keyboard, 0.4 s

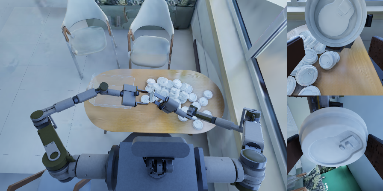R 54 1007 469, -85 -37 37, 39 -92 -3, 79. L 6 1022 469, 94 35 -2, -2 0 -100, 84. Camera 1268, -1 90 43, 100 1 0

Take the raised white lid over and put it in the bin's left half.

R> x41 L> d15 s2
